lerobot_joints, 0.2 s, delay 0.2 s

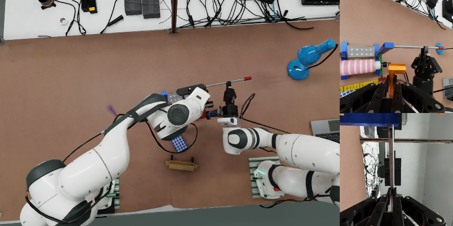R joints -8 6 58 -153 -129 96 71, 497 -249 284, 100 -3 8, -8 -1 100, 10. L joints -42 13 -15 -107 4 147 -65, 393 -97 320, 25 -40 -88, 2 -91 42, 14. Camera 237 72 1203, 14 -1 -99, -7 -100 0
{"right_j1.pos": -7.8, "right_j2.pos": 5.8, "right_j3.pos": 58.2, "right_j4.pos": -153.1, "right_j5.pos": -128.9, "right_j6.pos": 96.2, "right_j7.pos": 70.6, "right_grip.pos": 11, "left_j1.pos": -42.3, "left_j2.pos": 13.3, "left_j3.pos": -15.4, "left_j4.pos": -106.8, "left_j5.pos": 3.6, "left_j6.pos": 146.6, "left_j7.pos": -64.9, "left_grip.pos": 16}

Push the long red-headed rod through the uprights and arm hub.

{"right_j1.pos": -5.9, "right_j2.pos": 9.1, "right_j3.pos": 58.5, "right_j4.pos": -151.0, "right_j5.pos": -128.1, "right_j6.pos": 93.5, "right_j7.pos": 68.2, "right_grip.pos": 0, "left_j1.pos": -43.5, "left_j2.pos": 11.9, "left_j3.pos": -13.4, "left_j4.pos": -107.9, "left_j5.pos": 10.4, "left_j6.pos": 142.9, "left_j7.pos": -69.6, "left_grip.pos": 0}
